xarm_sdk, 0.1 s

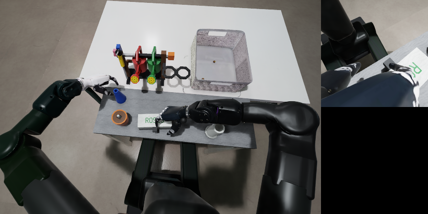R 303 73 100, -59 30 -75, 49 87 -4, 54, tips -15 72 175, -16 143 183, -23 96 122, -42 99 120, -60 102 115. L 476 339 96, -8 -48 -87, 98 -18 1, 51, tips -4 89 170, -7 156 180, 4 105 117, 24 109 118, 42 111 116. Camera 171 60 717, 36 6 -93, 13 -99 -1
right.set_servo_cartesian([303.4, 73.0, 99.8, -177.1, -41.6, 148.5])
right.set_gripper_position(470)
right.move_thumb(-14.9, 72.5, 175.0)
right.move_index(-16.5, 143.2, 183.4)
right.move_middle(-23.2, 95.9, 121.9)
right.move_ring(-42.4, 99.3, 119.7)
right.move_little(-60.4, 101.7, 115.0)
left.set_servo_cartesian([475.8, 339.2, 95.6, 179.2, 29.4, 79.1])
left.set_gripper_position(457)
left.move_thumb(-4.1, 89.0, 170.2)
left.move_index(-6.6, 155.6, 180.1)
left.move_middle(4.4, 104.6, 116.5)
left.move_ring(24.0, 109.0, 117.6)
left.move_little(42.0, 111.2, 116.1)

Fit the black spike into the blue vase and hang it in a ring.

right.set_servo_cartesian([303.3, 73.0, 99.9, -177.1, -41.5, 148.5])
right.set_gripper_position(527)
right.move_thumb(-14.9, 73.1, 174.9)
right.move_index(-16.5, 142.6, 183.4)
left.set_servo_cartesian([470.6, 336.6, 84.3, 180.3, 29.5, 79.7])
left.set_gripper_position(522)
left.move_thumb(-4.1, 89.5, 170.2)
left.move_index(-6.5, 155.0, 180.1)
